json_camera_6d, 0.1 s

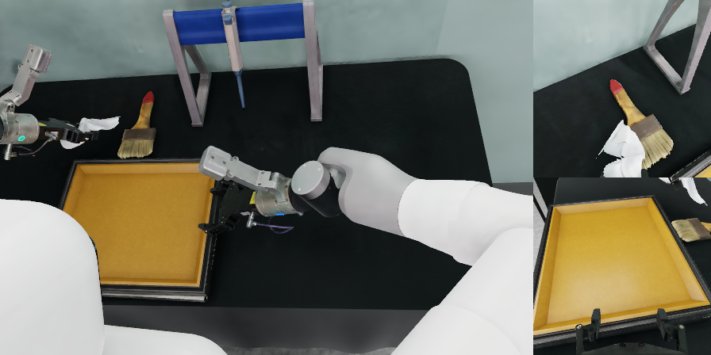R -103 59 897, -75 15 65, 24 -85 47, 69. L -394 -100 1025, 42 -6 90, 85 37 -37, 40. Camera 875, -14 -51 -85
{"right": {"position": [-0.103, 0.059, 0.897], "rotation": [-0.623, -0.505, -0.597, 0.235, -0.849, 0.473], "gripper": 0.069}, "left": {"position": [-0.394, -0.100, 1.025], "rotation": [0.310, -0.927, -0.209, 0.851, 0.369, -0.373], "gripper": 0.040}}

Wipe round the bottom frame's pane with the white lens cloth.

{"right": {"position": [-0.103, 0.059, 0.897], "rotation": [-0.622, -0.505, -0.598, 0.236, -0.849, 0.472], "gripper": 0.069}, "left": {"position": [-0.415, -0.107, 1.046], "rotation": [0.294, -0.936, -0.194, 0.864, 0.347, -0.365], "gripper": 0.033}}
